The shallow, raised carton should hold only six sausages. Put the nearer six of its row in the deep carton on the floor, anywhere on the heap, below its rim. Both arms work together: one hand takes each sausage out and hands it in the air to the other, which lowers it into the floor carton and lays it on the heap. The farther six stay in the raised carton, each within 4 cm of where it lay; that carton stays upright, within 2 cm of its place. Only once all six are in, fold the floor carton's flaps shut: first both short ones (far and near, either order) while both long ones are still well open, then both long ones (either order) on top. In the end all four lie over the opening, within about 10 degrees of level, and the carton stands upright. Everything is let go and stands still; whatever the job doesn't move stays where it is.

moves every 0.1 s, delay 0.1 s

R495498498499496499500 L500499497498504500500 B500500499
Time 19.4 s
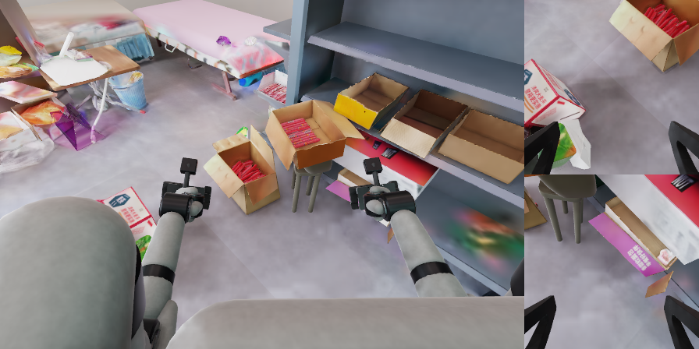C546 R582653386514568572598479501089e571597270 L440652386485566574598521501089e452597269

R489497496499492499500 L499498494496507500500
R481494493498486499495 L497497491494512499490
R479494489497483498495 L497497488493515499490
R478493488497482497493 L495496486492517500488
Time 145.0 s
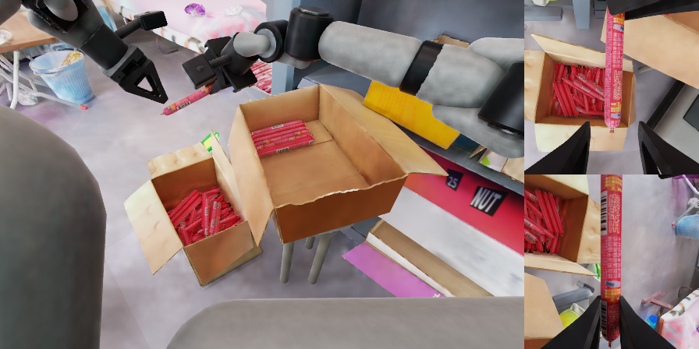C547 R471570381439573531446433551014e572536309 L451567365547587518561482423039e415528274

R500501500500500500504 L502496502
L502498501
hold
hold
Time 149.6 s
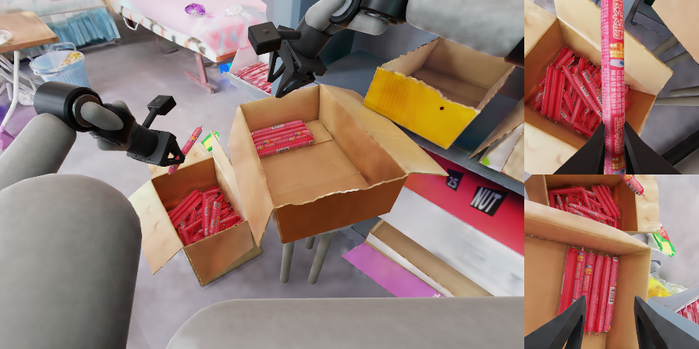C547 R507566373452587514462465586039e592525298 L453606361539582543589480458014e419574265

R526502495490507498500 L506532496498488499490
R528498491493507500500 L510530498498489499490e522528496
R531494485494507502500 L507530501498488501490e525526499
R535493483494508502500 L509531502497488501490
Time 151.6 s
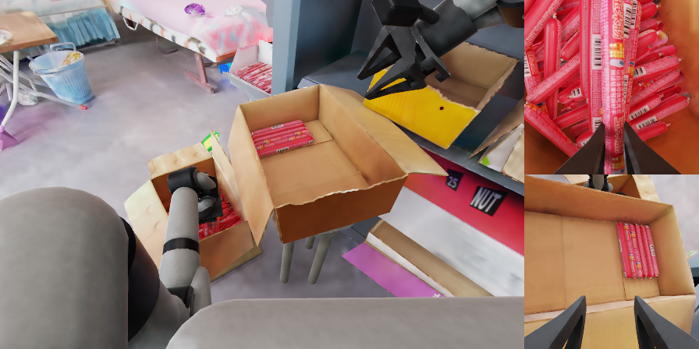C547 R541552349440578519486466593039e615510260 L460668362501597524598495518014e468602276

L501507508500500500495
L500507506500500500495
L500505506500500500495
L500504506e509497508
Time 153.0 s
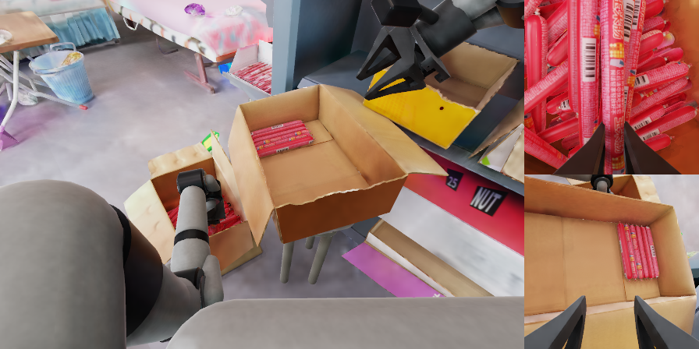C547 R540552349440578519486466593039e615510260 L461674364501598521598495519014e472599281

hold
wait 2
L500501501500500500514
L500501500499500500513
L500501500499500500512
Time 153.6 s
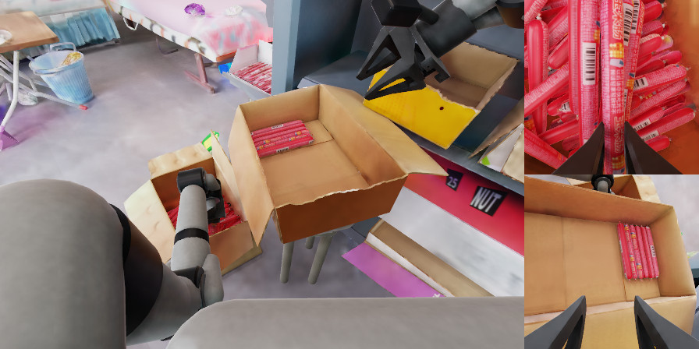C547 R540552349440578519486466593039e615510260 L461674364501598522598495519020e472599282

hold
L500502498
L500503498
L500502499
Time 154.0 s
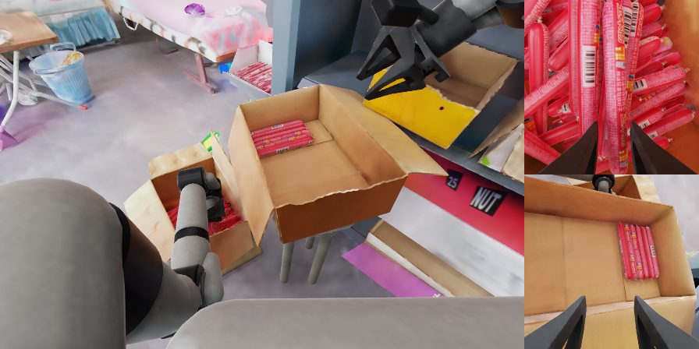C547 R540552349440578519486466593039e615510260 L461674365501598522598495519026e472599282

L500489498502501500500
L500475499506501500500
L500460498509502499500
L500457491508503499500
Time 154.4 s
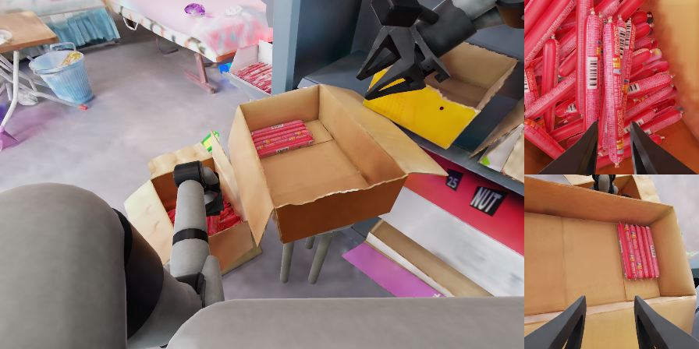C547 R540552349440578519486466593039e615510260 L460664367501596529598494518026e471601278

L496454486510505499500
L497451485513508498500
L492461479512512498500
L491471475511514498500
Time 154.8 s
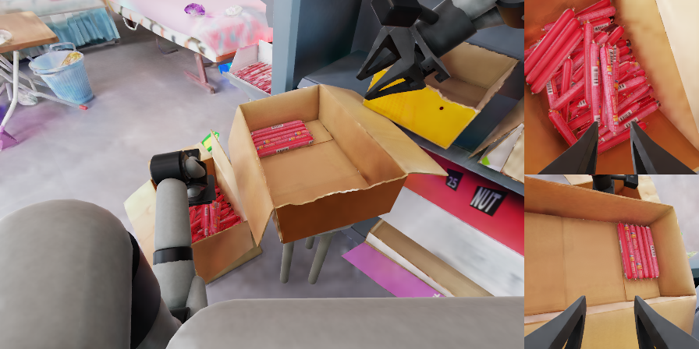C547 R540552349440578519486466593039e615510260 L459642364506589546599489509026e466606267

L488480471511515498500
L486484470512515498500
L489491467512514497506
L492496464512512495506
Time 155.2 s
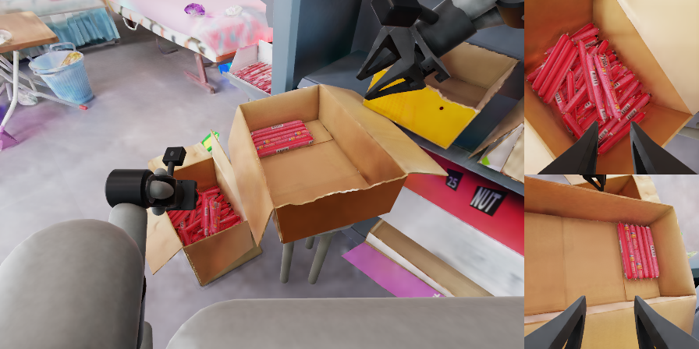C547 R540552349440578519486466593039e615510260 L454631354519578559598486487027e451606249

L496503460513510492510
L498508457513509490507
L502511469506506493500e499493455
L502511471506505493508
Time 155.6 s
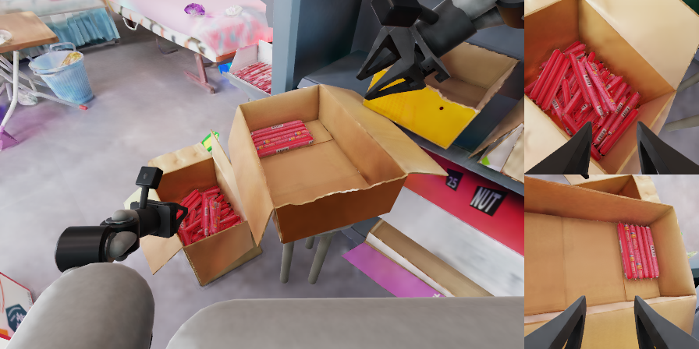C547 R540552349440578519486466593039e615510260 L450630341534563570594480473036e448605225

L500502470512506491508
L498508472507504493505
L501512470506504491508
L499503470513506490507
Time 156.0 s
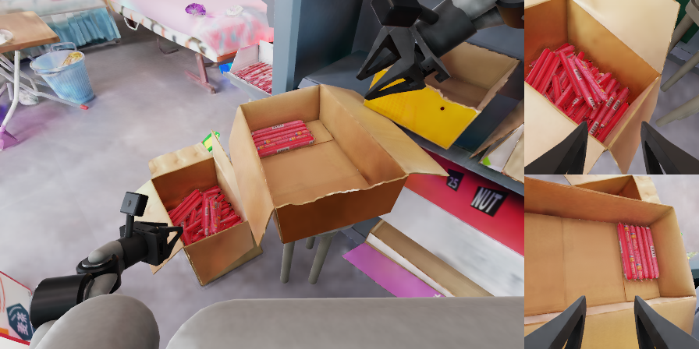C547 R540552349440578519486466593039e615510260 L450630332543550575590477463044e451601211

L497506473508503493505
L498515471506503492507
L501507472513506490507
L501523472513505490508e533508494
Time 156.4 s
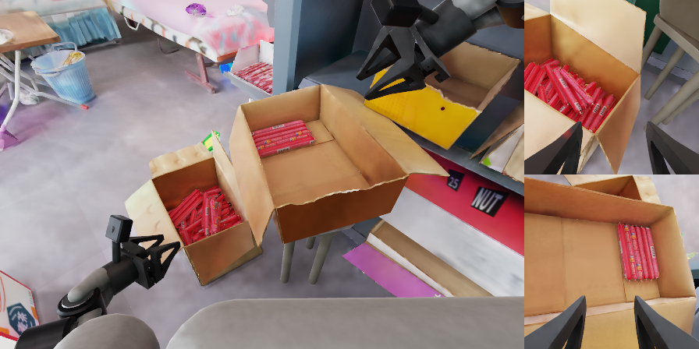C547 R540552349440578519486466593039e615510260 L449630322554532578584475452053e458599203

L506535477512504491505
L510527487510504493500
L509526495508503496500
L512527502508504497500e513516523
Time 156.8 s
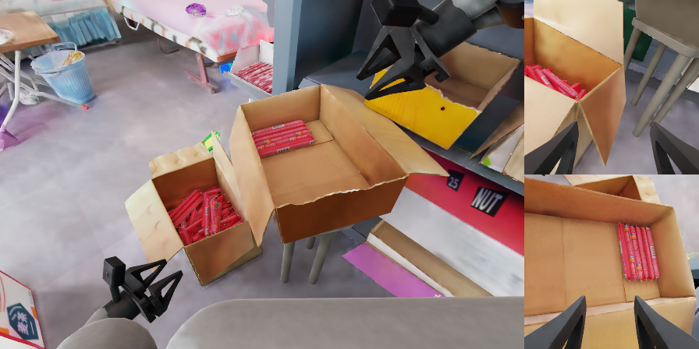C547 R540552349440578519486466593039e615510260 L451642314560514578579474444058e466602203

L515534503508504496500e515518529
L508520503506501497500
L506521506504501498500
L504526508504502500500
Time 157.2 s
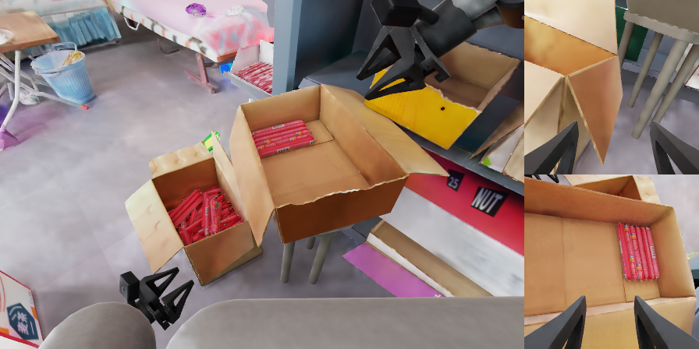C547 R540552349440578519486466593039e615510260 L454653314563505577576476439058e470607212

L506531507502502499500
L506529509
L504530513
L505522512
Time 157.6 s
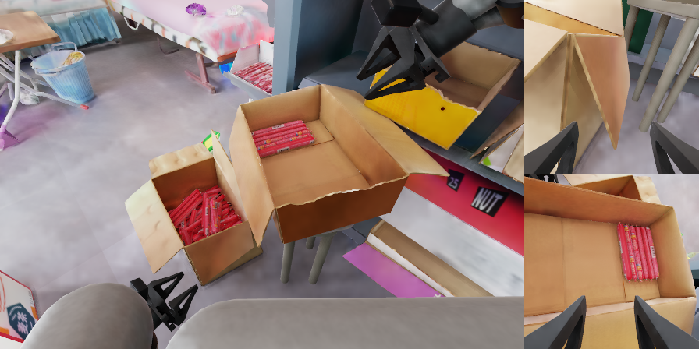C547 R540552349440578519486466593039e615510260 L455666316564504577575477438058e468610221

L514506517
L522499522
L530495520
L529492514501501500500
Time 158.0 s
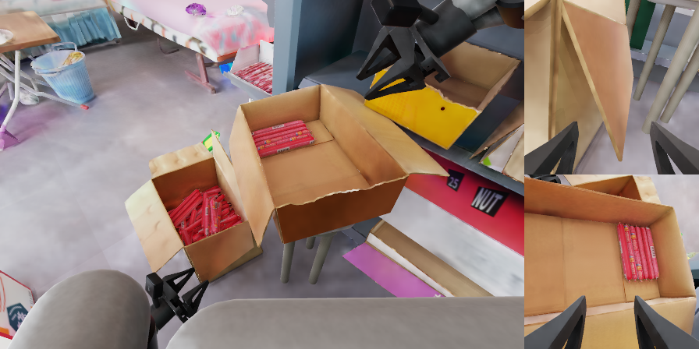C547 R540552349440578519486466593039e615510260 L461669322565503576574478437058e468611227

L525484494499503503500
L524482472496504505500
L519474467496506507500
L517469473495508508500
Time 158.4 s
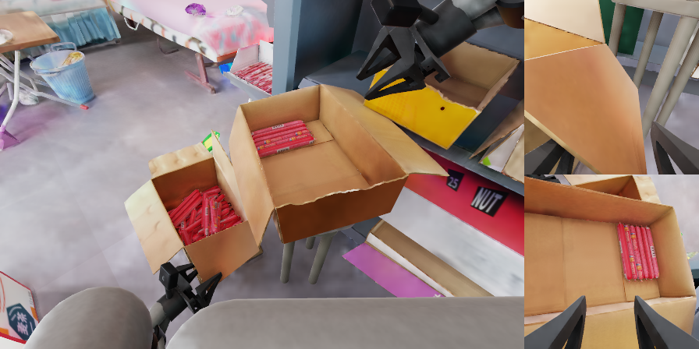C547 R540552349440578519486466593039e615510260 L470660321567507573573482434060e473609218

L511461486496509511500
L507457496496510511500
L500462507495510511500
L496462515496511512500
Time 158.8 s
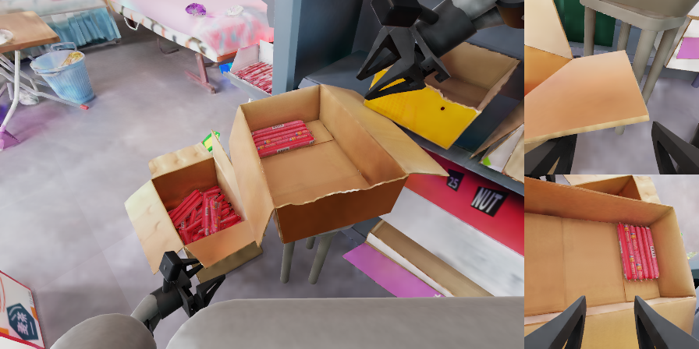C547 R540552349440578519486466593039e615510260 L474645316574522564567486427061e470604206

L491468523497511512500
L488471530498511512500
L485482533498511512500
L483488533498512513500
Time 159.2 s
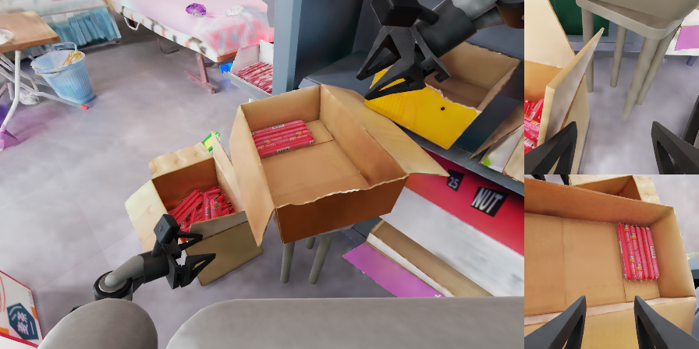C547 R540552349440578519486466593039e615510260 L469635324577538552559491420061e459604212

L489495521498507508500
L489501520498507508500
L486509522496508509500
L482513524496509511500
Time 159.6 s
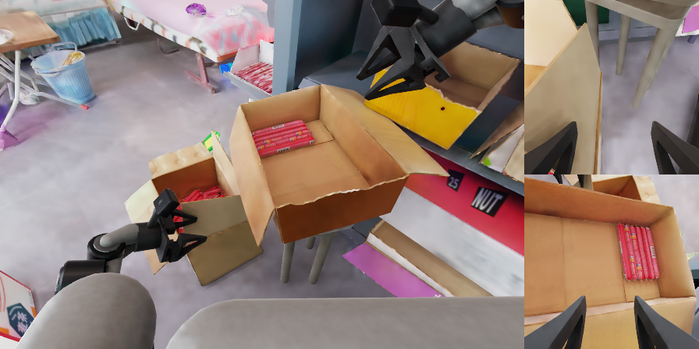C547 R540552349440578519486466593039e615510260 L463634333576549542550495414060e448604224

L484512521497508511500
L488516514497508509500
L489515512498507508500e476487522
L494509507499504505500e481489513
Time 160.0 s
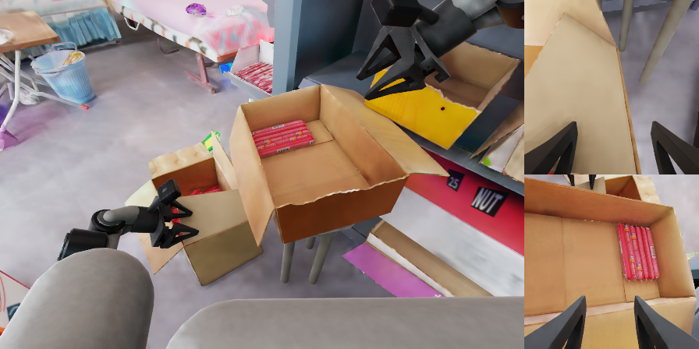C547 R540552349440578519486466593039e615510260 L457639341573561531541496409060e438601235

L494509505499503504500
L496512505499503504500
L496511504499503504500
L497509503499502502500
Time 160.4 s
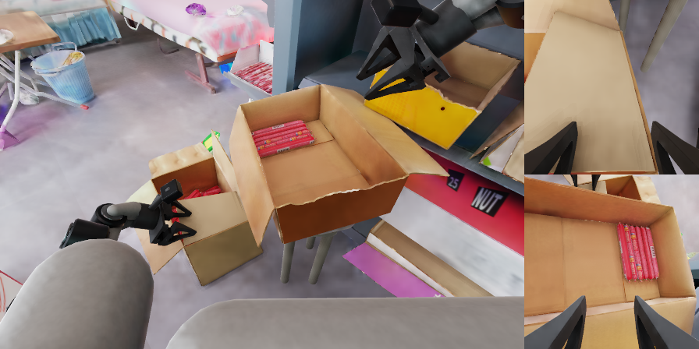C547 R540552349440578519486466593039e615510260 L455643343571565526538496407060e433598239

L497509502
L498511501
L499507500
L499508500e495497502
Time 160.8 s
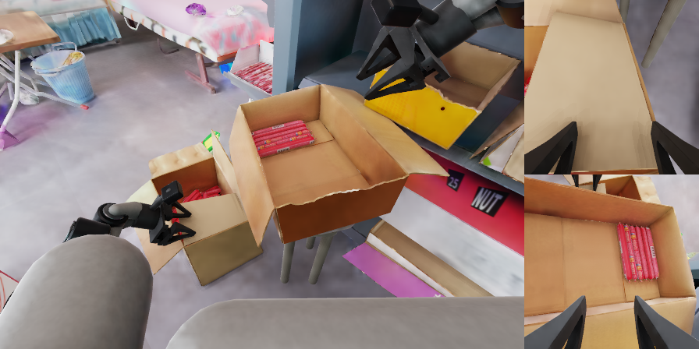C547 R540552349440578519486466593039e615510260 L454645343571566525536496407060e433597241

L498509501e495497502
L498510500
L499506500
L500504500
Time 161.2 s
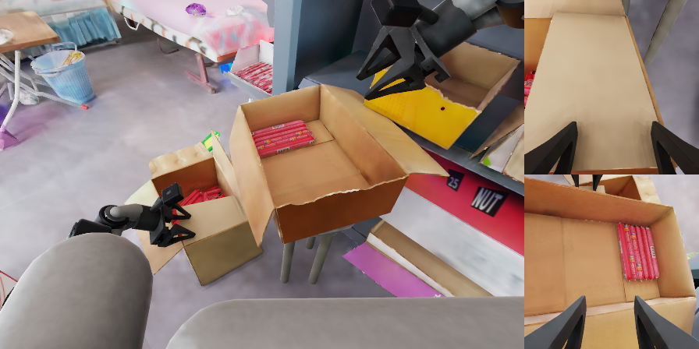C547 R540552349440578519486466593039e615510260 L454648344570567525536496407060e432597242

L501502500
L501502500
L501502500
L501502500
L501502500
L501502499
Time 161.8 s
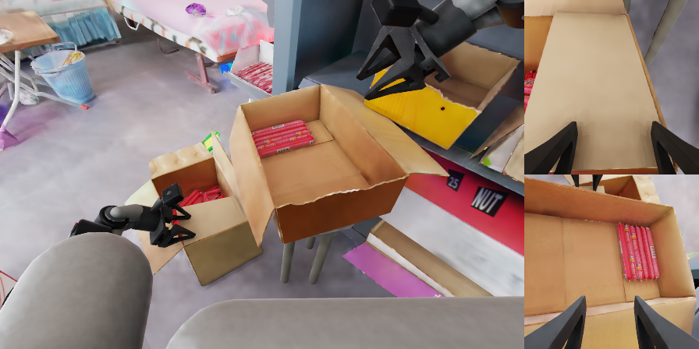C547 R540552349440578519486466593039e615510260 L454648344570567525537496407060e432597242

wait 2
L500488500
L500475500
L493461499500497498500
L486458495497493496500
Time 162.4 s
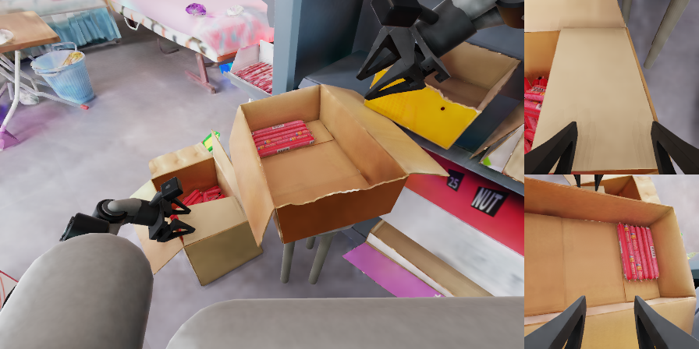C547 R540552349440578519486466593039e615510260 L454641345570566526537498407060e431596241

L480475490495488493505
L476490488494485491505
L473499486493483489507e504503483
L474497487494483488505e504503485
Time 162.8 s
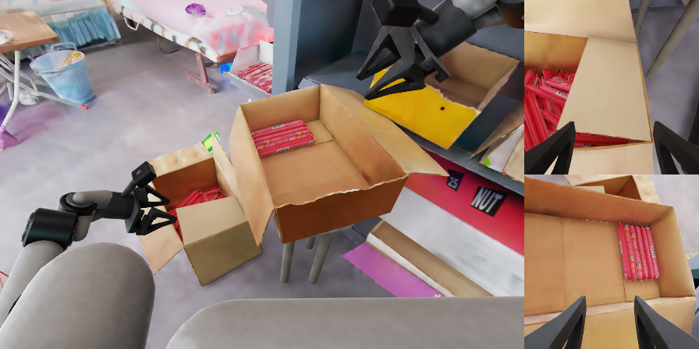C547 R540552349440578519486466593039e615510260 L445630343571561535551490415064e431596237

L470496490494482489507
L469496491494482489505
L472496490494482488506
L471496490494482488505
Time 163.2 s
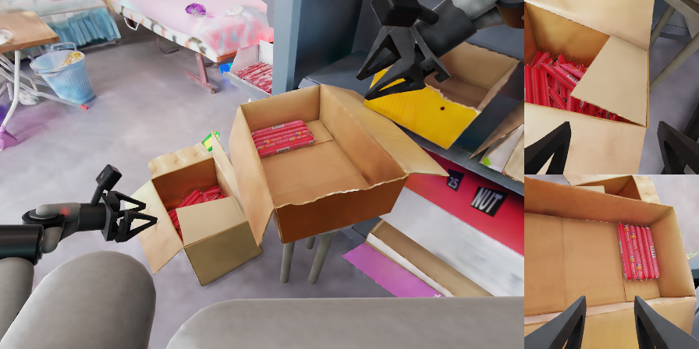C547 R540552349440578519486466593039e615510260 L433627339570554548567475430071e433597233

L471495490495482489507
L471495490495482489505
L471495490495482489506
L472496491495483489505e504503498
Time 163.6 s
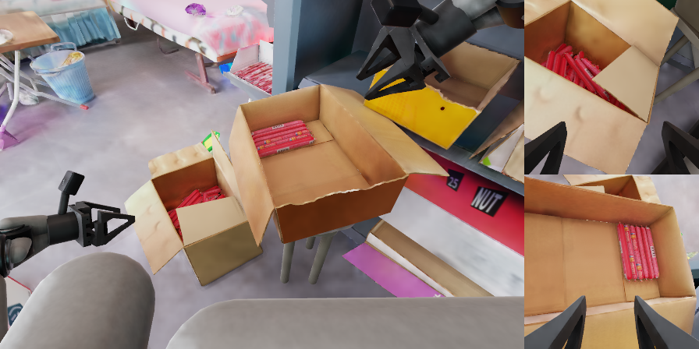C547 R540552349440578519486466593039e615510260 L421624336564548560577460450078e436598231

L482497495497489493500e501501499
L486498495498491494505
L486497495498491494500
L484497496498491495500
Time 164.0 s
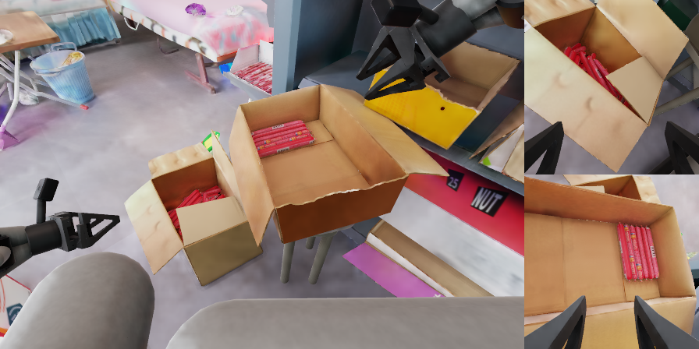C547 R540552349440578519486466593039e615510260 L414623333558545568579451464084e437599231

L489497498498493495500
L492497499499495496500
L492497498500495497500
L492498498500495497500
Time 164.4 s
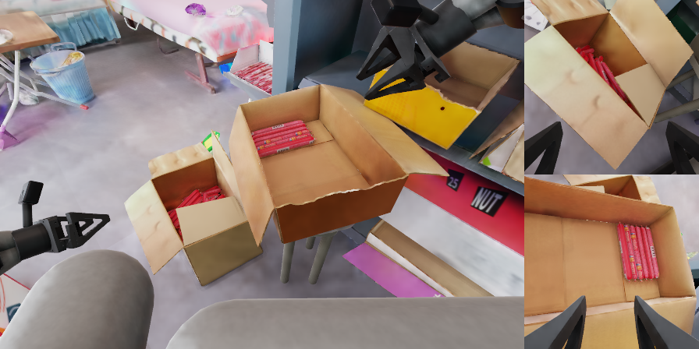C547 R540552349440578519486466593039e615510260 L410622332555544571579446472085e437599232

L491498497499494496500
L492498498499495496500
L493497499500496497500
L496498499500497498500
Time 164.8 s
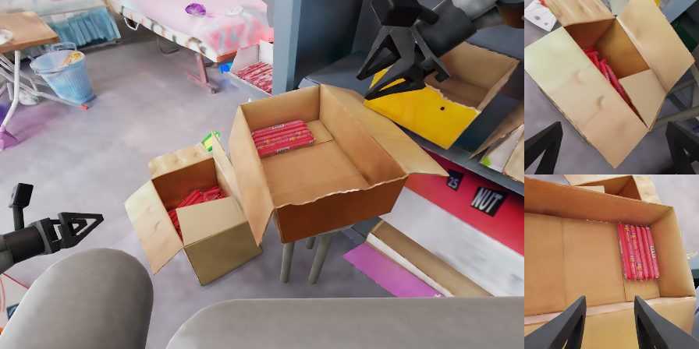C547 R540552349440578519486466593039e615510260 L407621331552543573579443477085e438599233

L498499499
hold
hold
hold
hold
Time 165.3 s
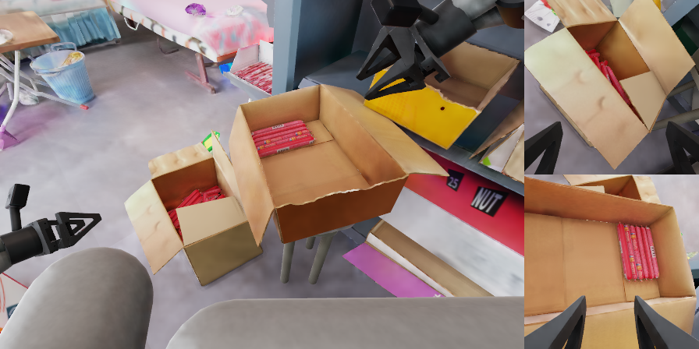C547 R540552349440578519486466593039e615510260 L406621331552543574579442479085e438599233

hold
B501504494
B501508489
B502512484
B503515482
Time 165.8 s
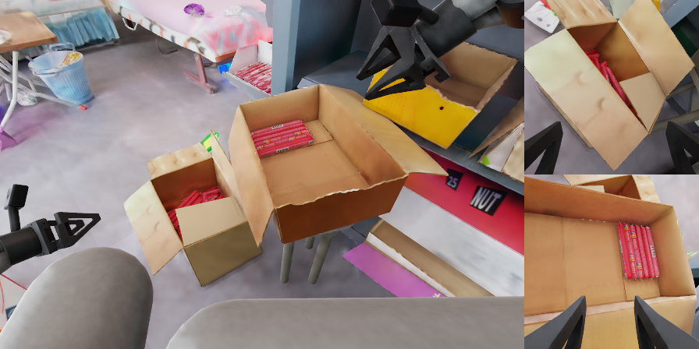C546 R537553346440578519487466593039e610511256 L402622330552543574578442478085e433601231

B503516481
B504516481
B504516481
B504516481
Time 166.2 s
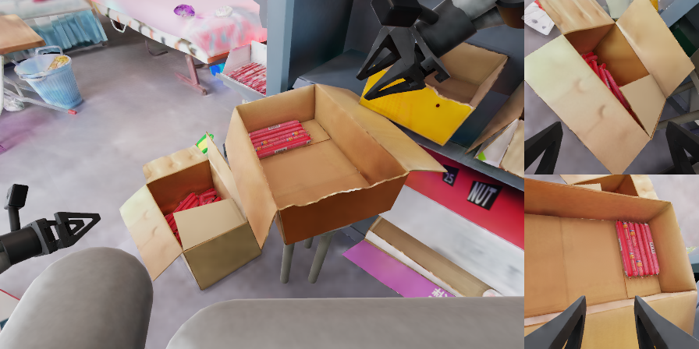C546 R538554350440578519487466593039e612513261 L403623334552543574578442478085e434602235

B503516481
B503516481
B503516481
B504516481
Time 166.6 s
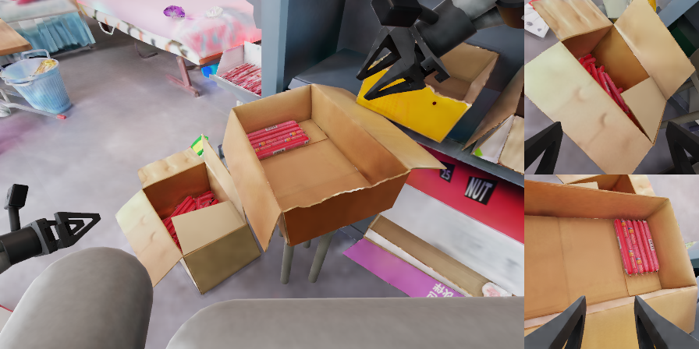C546 R544555351440578519486466593039e618513262 L409623333551543574579442479085e441602235

B504516482
B504516482
B503516482
B503516481
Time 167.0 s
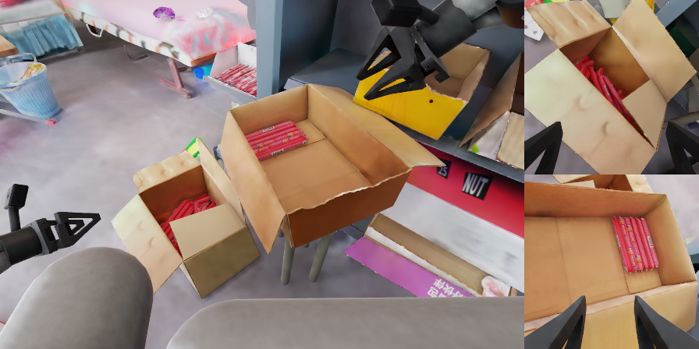C546 R537552351440578519486466593039e611510262 L402621334552543574579442479085e434600236

B503516481
B503516481
B504516481
B504516481
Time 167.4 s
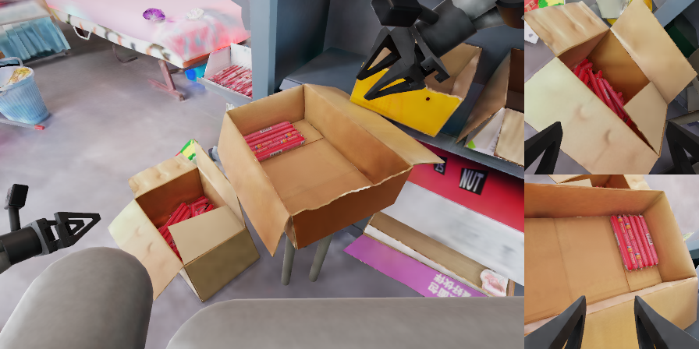C546 R539551347440578519487466593039e613509257 L404620331552543574578442478085e436599232

B504516481
B503516481
B503516481
B503516481
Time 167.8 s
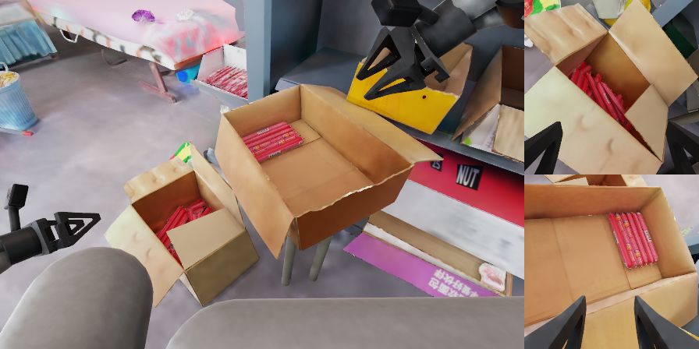C546 R540555346440578519486466593039e615513257 L405624328552543574579442479085e437603230

B503516481
B503516481
B503516481
B504516482
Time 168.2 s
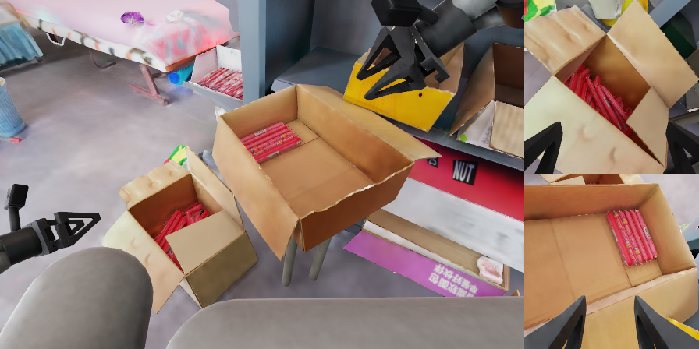C546 R540550349440578519486466593039e613508259 L405618332552543574578442478085e436597234

B504516482
B504516482
B503516481
B503516481
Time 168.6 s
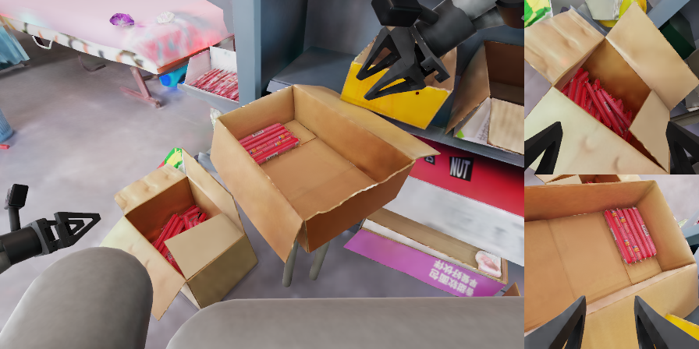C546 R542552349440578519486466593039e616510259 L407621332552543574578442478085e439600234

B503516481
B503516481
B503516481
B503516481
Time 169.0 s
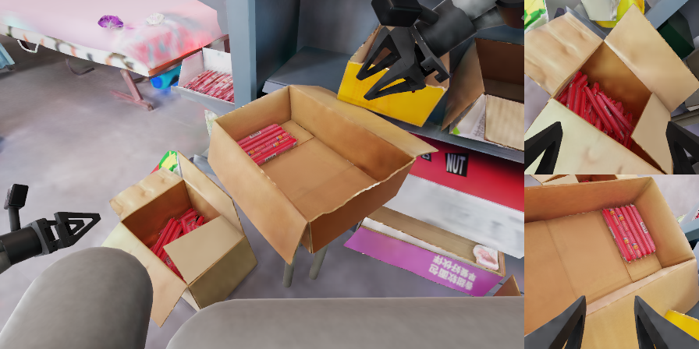C547 R541552344440578520487466593039e614510255 L406621329552543574578442478085e437600230

B503516481
B503516481
B503517481
B503517481
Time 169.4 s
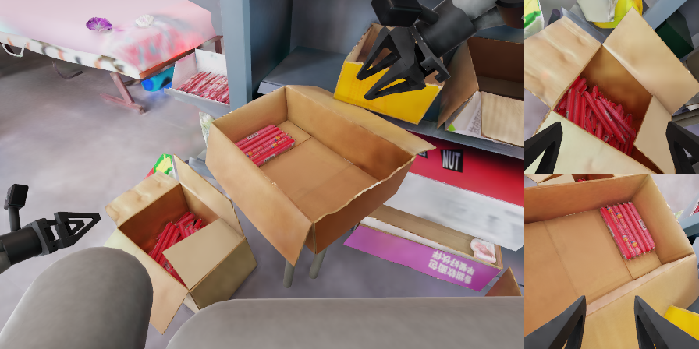C546 R542553349440578519486466593039e616511260 L407621332552543574579442479085e439600234

B504517481
B503512487
B502508493
hold
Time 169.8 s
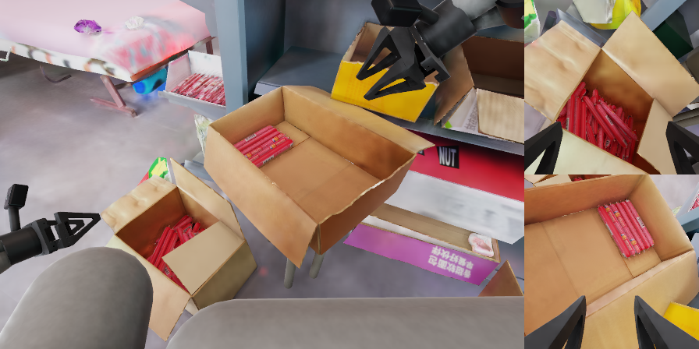C546 R538555348440578519486466593039e612513259 L403624330551543574579442479085e435603232

hold
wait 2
L497504503499497497500
L494507505499494494500
L490511509498490490500
